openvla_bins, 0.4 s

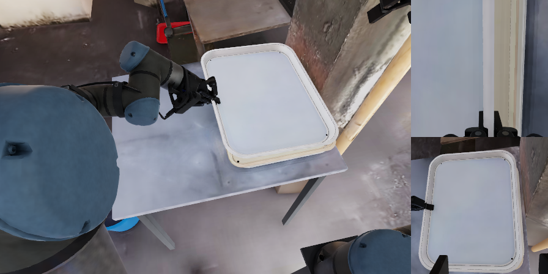R 328 -211 431, -22 12 97, 97 -11 24, 88. L 33 -117 789, 67 26 69, -71 48 51, 7. Camera 723, -7 -57 -82

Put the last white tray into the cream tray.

128 128 128 128 128 128 255 138 132 138 127 121 133 1
